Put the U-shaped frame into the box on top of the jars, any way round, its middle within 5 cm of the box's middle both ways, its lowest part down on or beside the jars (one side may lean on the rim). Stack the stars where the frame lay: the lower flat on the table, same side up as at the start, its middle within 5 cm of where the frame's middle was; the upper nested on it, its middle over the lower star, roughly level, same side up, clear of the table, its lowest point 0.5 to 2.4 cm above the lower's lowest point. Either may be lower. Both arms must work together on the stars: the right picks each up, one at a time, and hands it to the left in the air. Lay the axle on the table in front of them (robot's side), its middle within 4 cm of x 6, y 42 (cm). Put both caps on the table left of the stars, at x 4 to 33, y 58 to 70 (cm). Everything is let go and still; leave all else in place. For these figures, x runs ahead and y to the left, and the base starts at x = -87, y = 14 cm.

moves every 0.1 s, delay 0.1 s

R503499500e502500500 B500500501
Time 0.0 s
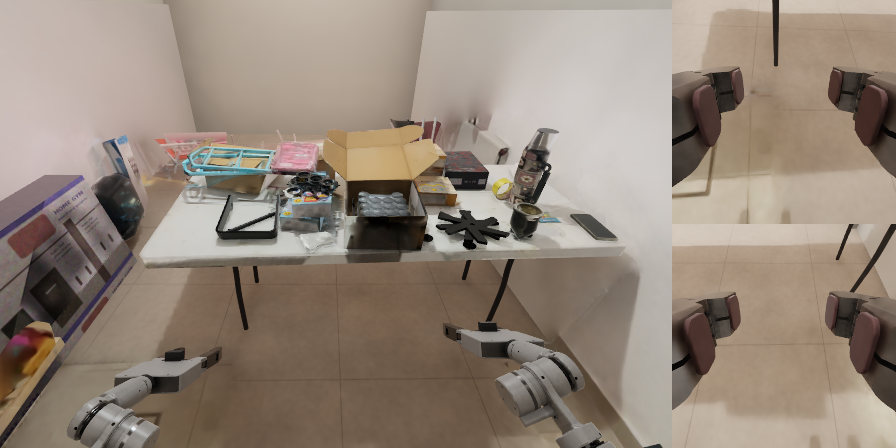C533 R604710415501567574600500499101e613653253 L394727399502566575600497500102e387656234 E500534

R514497501500501501500e509498502 L498500500
R523493503500503503500e517497503 L498500500
R535487504500504503500e526494504
R544481504501504504500e534492504
R550475505501504505500e540488503
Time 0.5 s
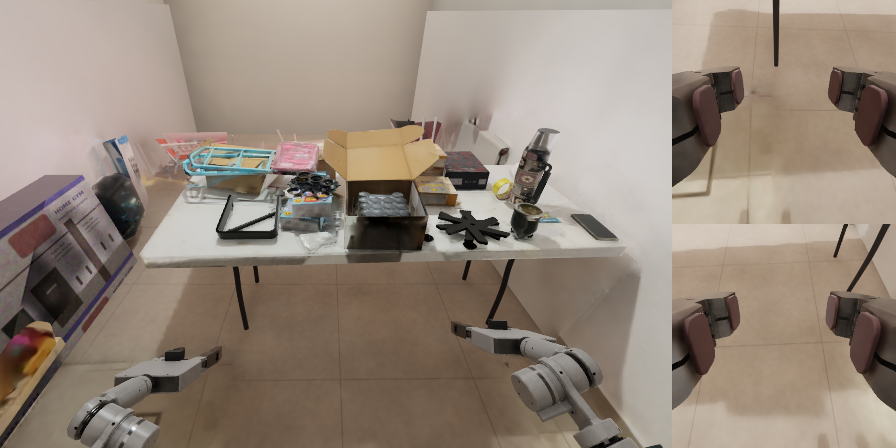C533 R612707415500568574600504497101e621651254 L394726399501566575600497500102e387656234 E500534

R555468505501504506500e545484504
R557458504502505506500e548480502
R556451502503504507500e551476500
R554444501503503507500e552472498
R552437498503503507500e552467497
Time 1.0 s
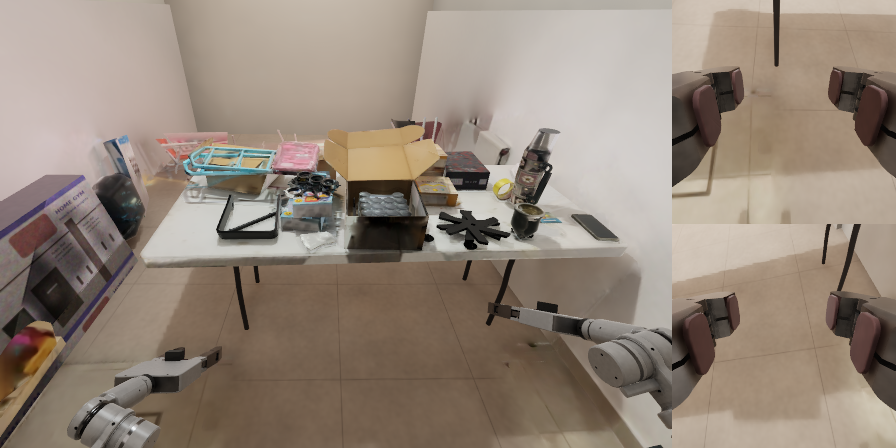C533 R637688417495566575598518491101e645641255 L394726399502566575600497500102e387656234 E500534

R546431495504503506500e551463493
R541428490504502506500e549460489
R535426486503500506500e545457487
R527425483503500505500e541455486
R520426481504500504500e536456483
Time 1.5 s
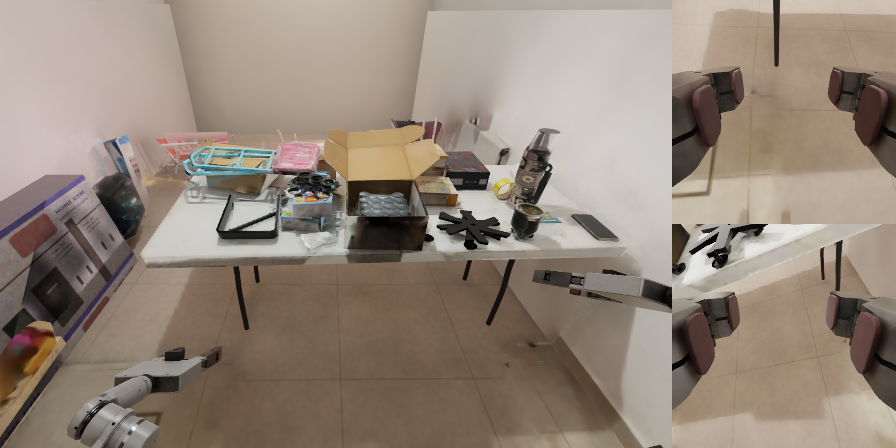C533 R655652412488561579594532490101e670621251 L394726399502566575600497500102e387656234 E500534

R513431477503499504500e531457481
R507436476502498504500e526458482
R503442476502498503500e521461482
R500450477501498502500e517466482
R498459479e513470484
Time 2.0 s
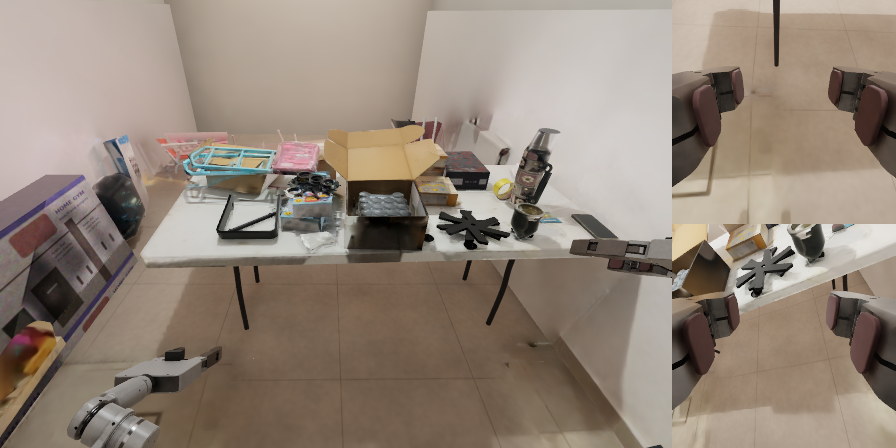C533 R657620400480557580592540495101e684601241 L394726399502566575600497500102e387656234 E500534

R498466482501499501500e509476485
R498476486e506484488
R499486492e503491493
R501492497e501496497
R502496500
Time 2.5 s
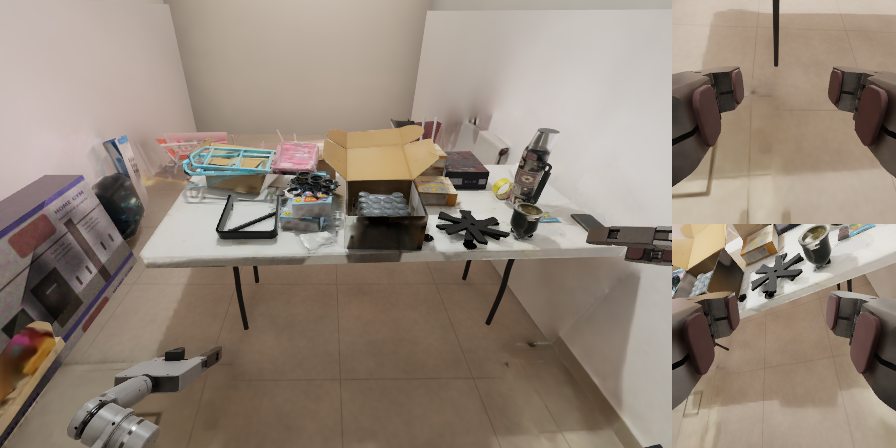C533 R655608393477556580591541497101e688591236 L394727399502566575600497500102e387656234 E500534

R502497500
R502497500
R501497500
R501497500
R501498500
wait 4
L492497501501500502500e497500499
L469491506503501507500e489499497
L439480511507502515500e478497494
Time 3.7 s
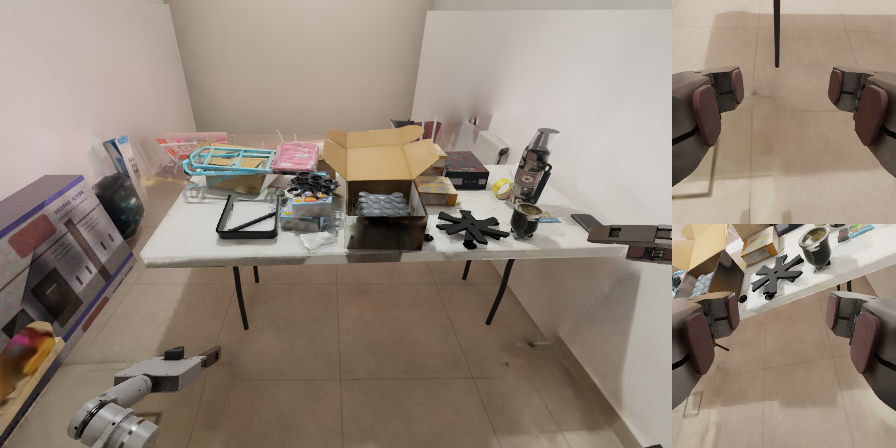C533 R655607393478556580591541497101e688591236 L392725400500565576600500500102e385656234 E500534

L413465514510504522500e468494490
L398449516511506529500e460491489
L389430516512508535500e453487488
L393411515513511541500e446481486
L405394514512513546500e443475486
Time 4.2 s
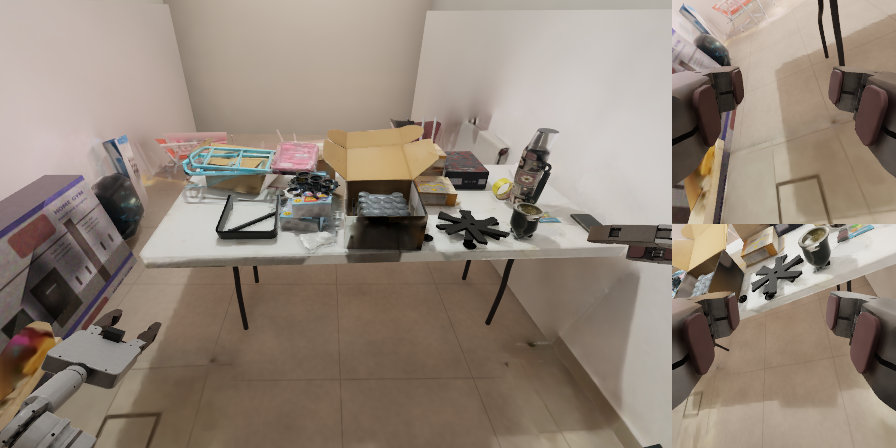C533 R655607393478556580591541497101e688591236 L343697408482542589586551494102e366651229 E500534

L428383512510517551500e441469489
L452378510509520554500e441463490
L481383508507522556500e442457493
L505396504504523557500e446452496
L523415501502524558500e450449500
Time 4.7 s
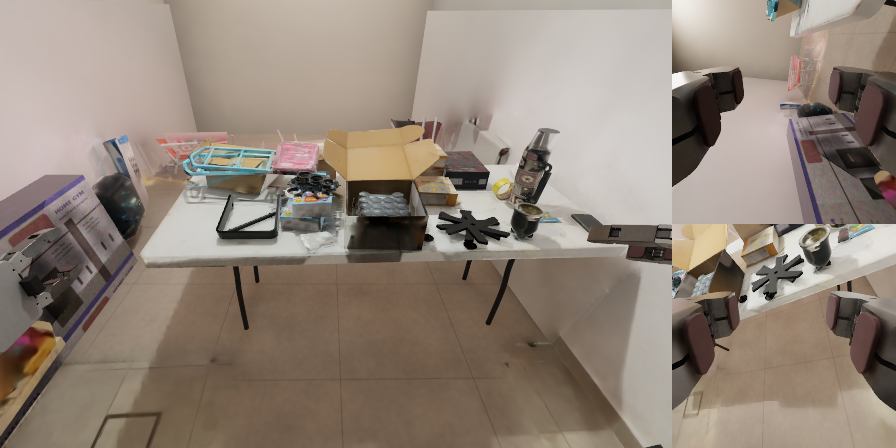C533 R655607393478556580591541497101e688591236 L318635413492510599499600490102e336632223 E500534

L532436497500523556500e456447503
L537457493498521553500e462447506
L535475491496521551500e468448509
L529490489495519546500e474452511
L521493489495516540500e480456511
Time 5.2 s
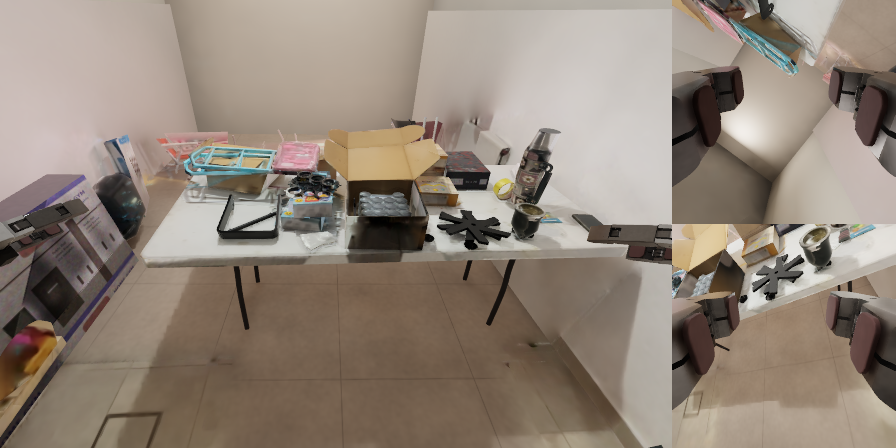C533 R655607393478556580591541497101e688591236 L335611410521522595414550507102e316606225 E500534

L512498490496513534500e485463512
L507502491496511528500e490470510
L503501494497508520500e493478508
L500501497498504511500e496487504
L500500499499501504500e499495501
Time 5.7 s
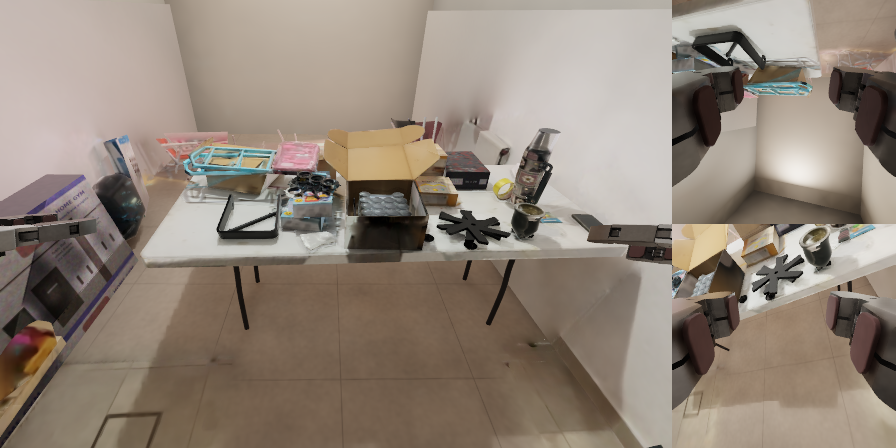C533 R655607393478556580591541497101e688591236 L340611405523542588403502525102e309590230 E500534

hold
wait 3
B505499498
B510498495
B515497494
B518497492
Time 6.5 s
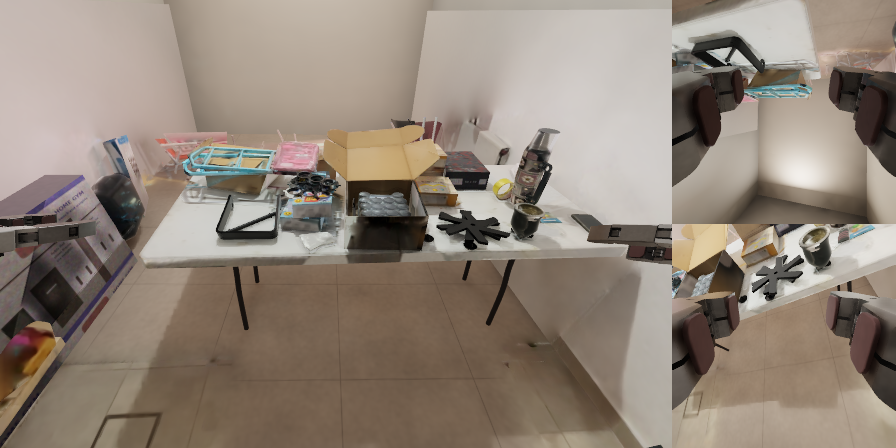C533 R656607393478556580591541497101e688591236 L340612406522543587403499525102e308589231 E500534

B519496491
B519496491
B519496490
B519495490
B519495490
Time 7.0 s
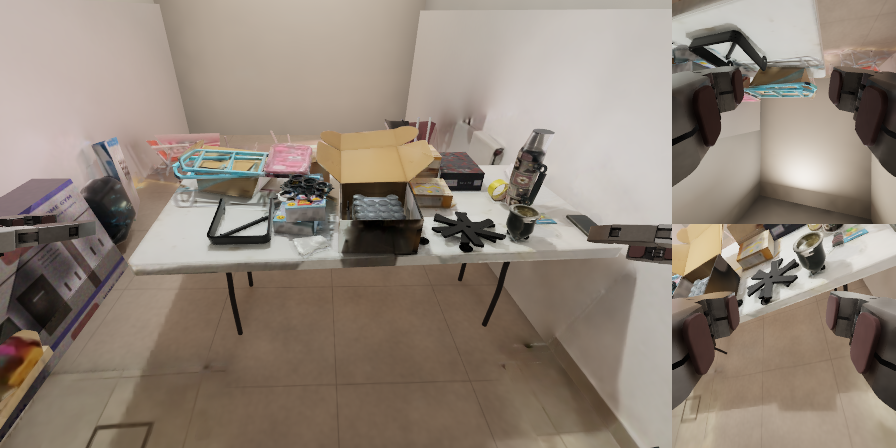C534 R656607393479556580591541496101e687590236 L341612409523543587403499526102e307588235 E500534

B519495490
B519496490
B519496490
B519496490
B519496490
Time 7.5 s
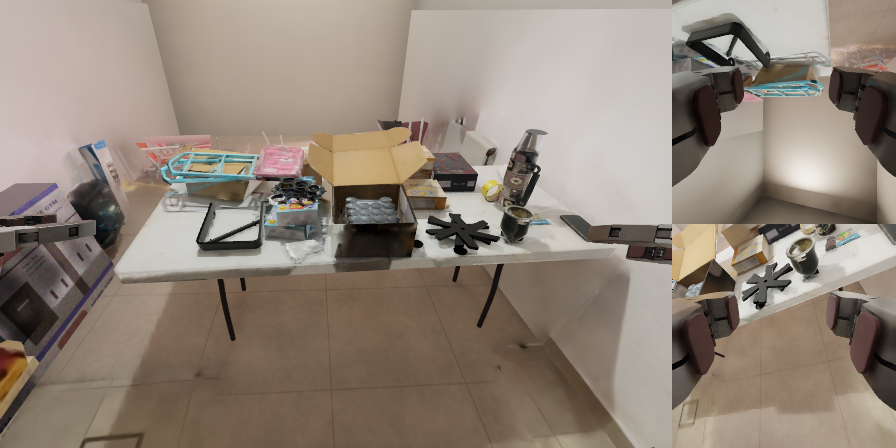C534 R660605395478556580591541496101e691589238 L344610410523543587403499526102e311587236 E500534

B520495491
B520495491
B520495490
B519496490
B519496490
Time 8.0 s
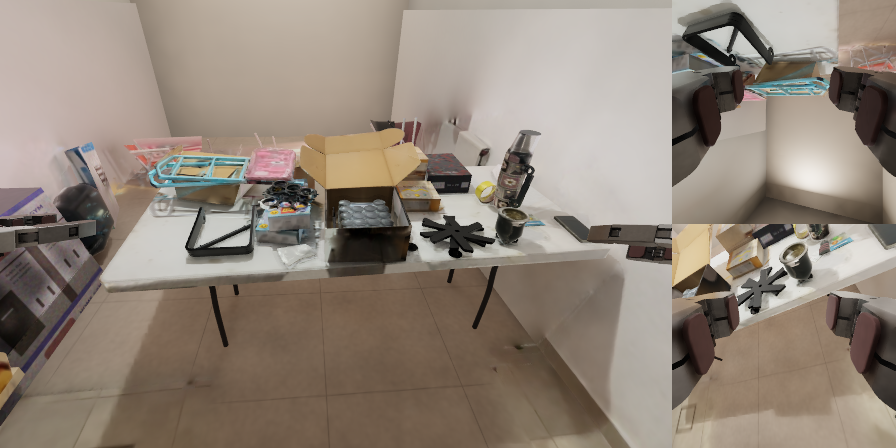C533 R659606392479556580591541496101e689589236 L343611409524543587404499526102e309587235 E500534

B519496490
B519495490
B519495490
B519495490
B519496491
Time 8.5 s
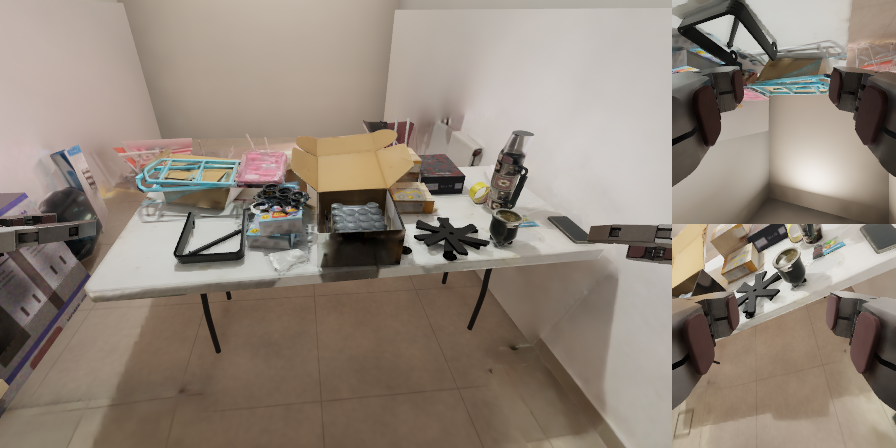C533 R661603394478556580591541496101e693586238 L346608408523543587403499526102e313584234 E500534

B519496491
B519496490
B519496490
B520496490
B520495490
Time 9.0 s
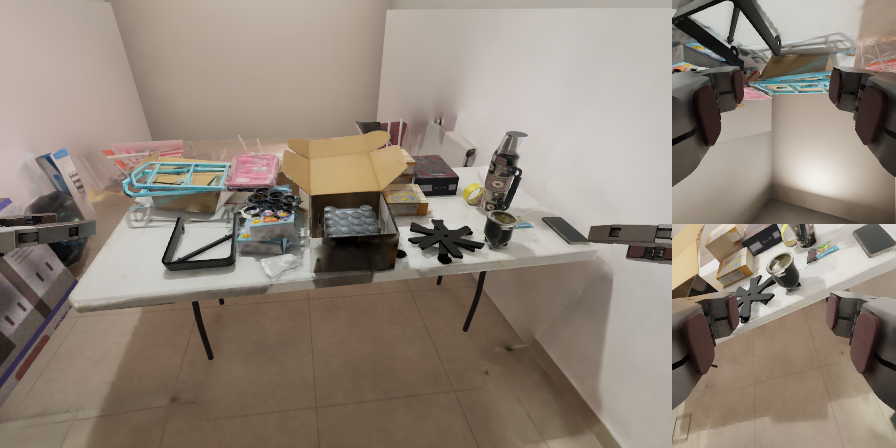C534 R658604393479556580591541496101e689588236 L342609410524543587404499526102e309586236 E500534

B520495490
B519495491
B519496491
B519496490
B519496490
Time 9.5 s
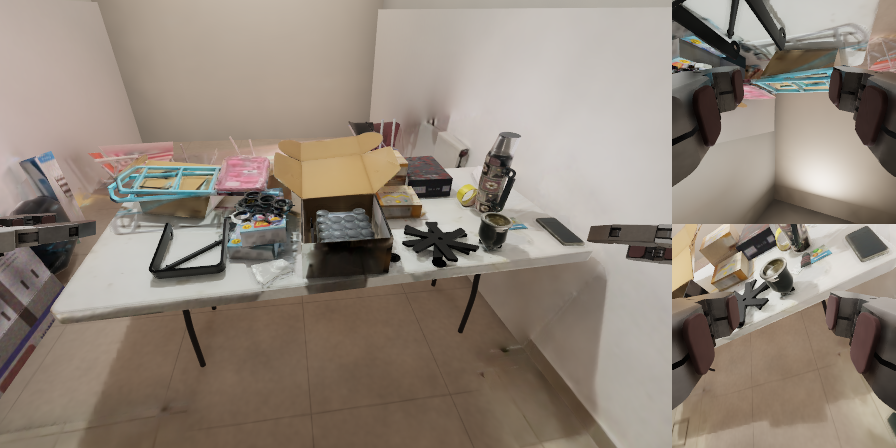C533 R660604396477556580591541497101e694587240 L345608408522543588403499525102e314585233 E500534

B519496490
B519496490
B519496490
B520495490
B520495490
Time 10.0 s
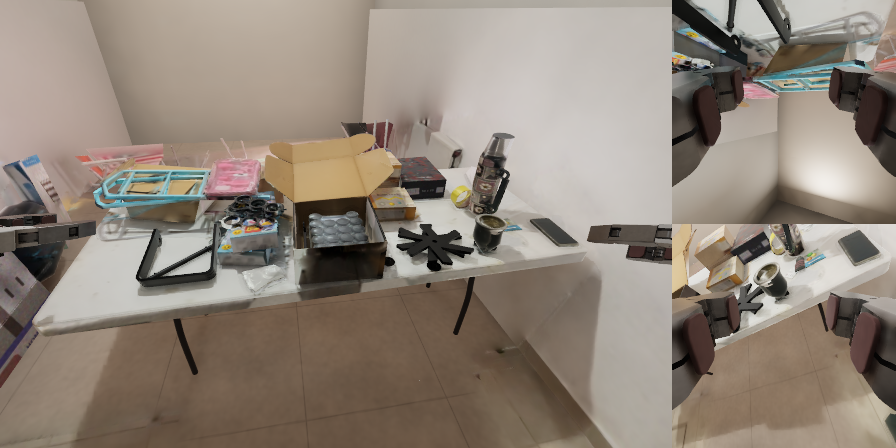C533 R659600396479556580591541496101e690583240 L343605413524543587404499526102e310582239 E500534

B520495491
B519496490
B519496490
B519496490
B519496490
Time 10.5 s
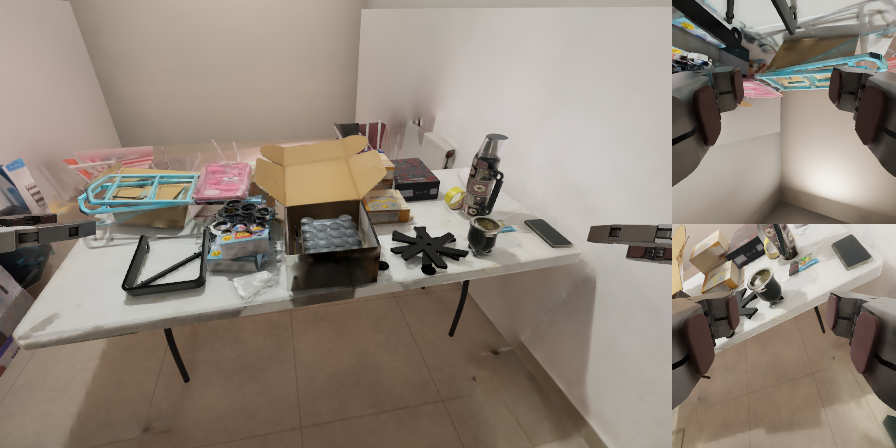C533 R657606392478556580591541497101e690590236 L342611406523543587403499525102e310588231 E500534

B520496490
B520496490
B519495490
B519495491
B519495491
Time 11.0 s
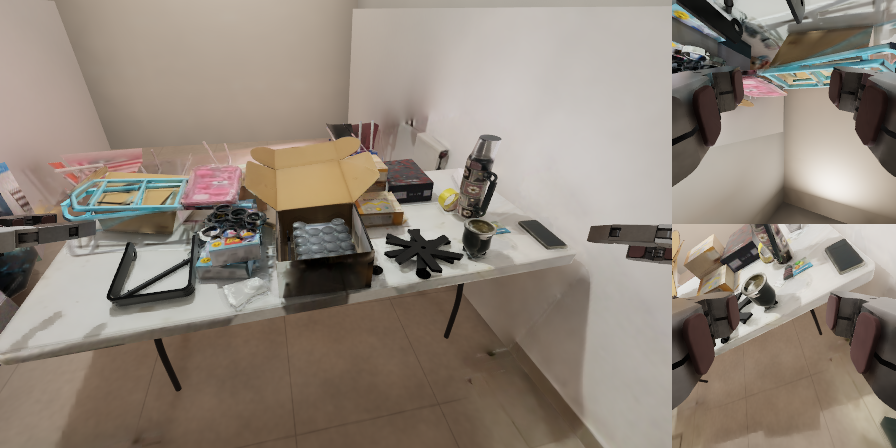C534 R659604394478556580591541496101e690587237 L343609409523543587403499526102e310585234 E500534

B519496490
B520496490
B520496490
B520496490
B519496490
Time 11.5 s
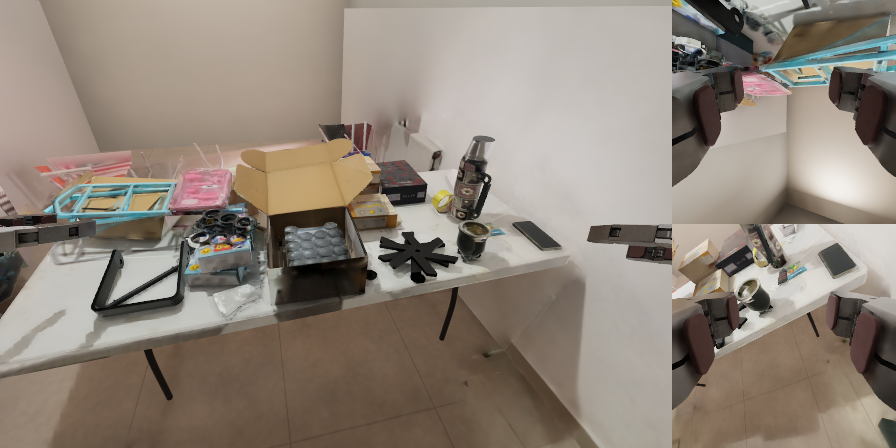C533 R664605396478556580591541497101e696588239 L348610409523543587403499525102e317587234 E500534

B519496490
B519496491
B519496491
B520496490
B520495490
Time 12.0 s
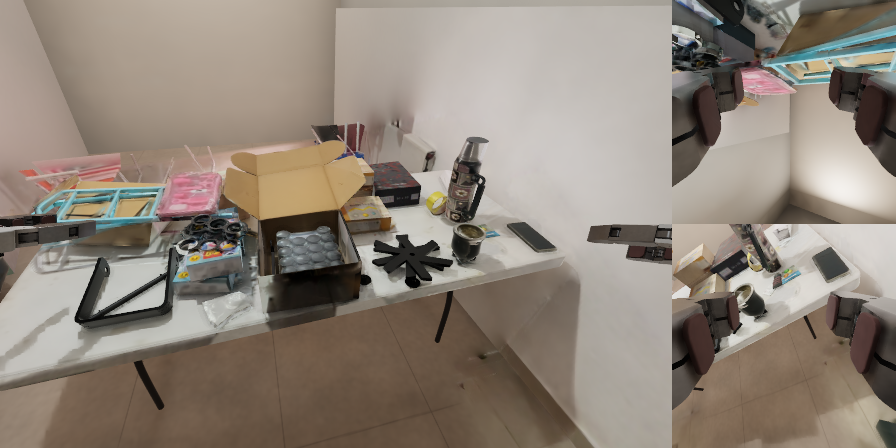C534 R657605395478556580591541496101e690589238 L342610409523543587403499525102e310587234 E500534

B520495490
B519495490
B519496490
B519496490
B519496490
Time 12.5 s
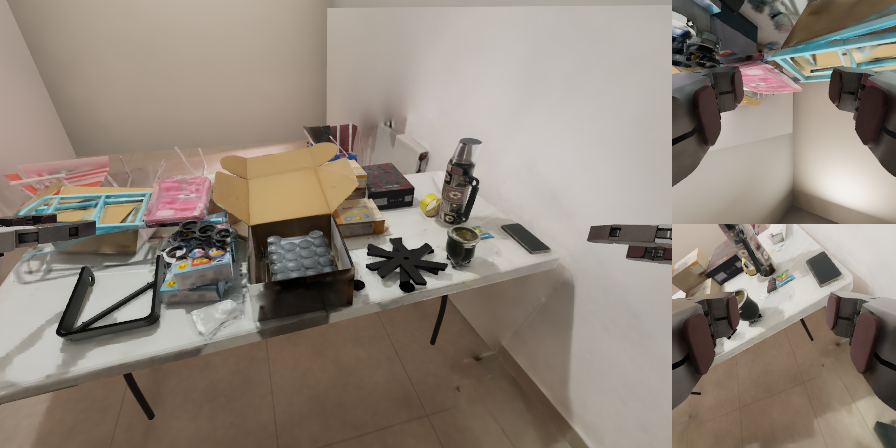C533 R659604394479556580591541495101e689587238 L343609412524543587404499527102e309585238 E500534

B520496490
B520496490
B520496490
B519496491
B519496491
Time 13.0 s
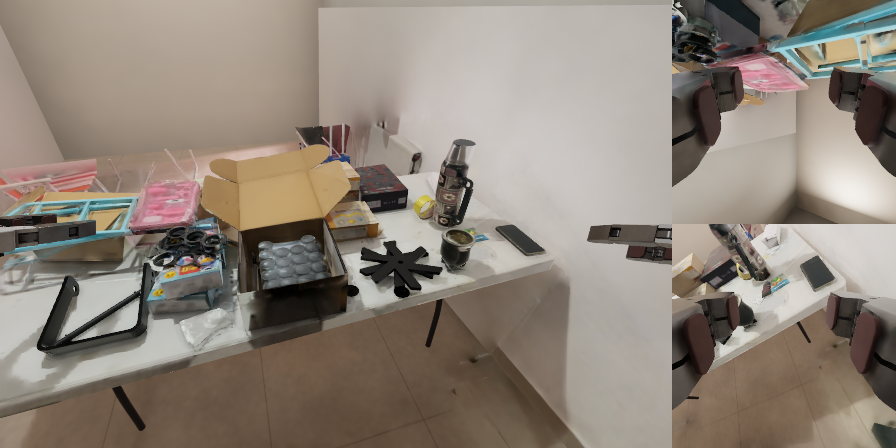C533 R658602395479556580591541496101e689585238 L342606411524543587404499526102e309583237 E500534

B519496490
B519496490
B520496490
B520496490
B520496490
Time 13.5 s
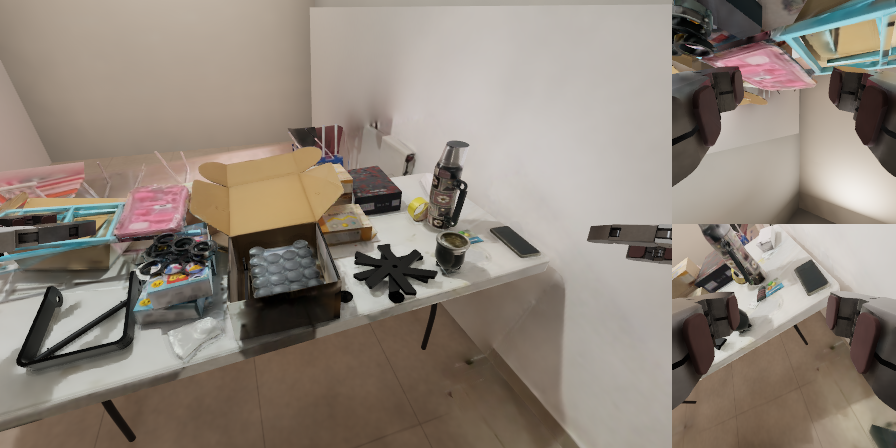C534 R656605397479556580591541496101e687588240 L341610414524543587404499526102e307586239 E500534

B519496490
B519495490
B519495491
B519496490
B520496490
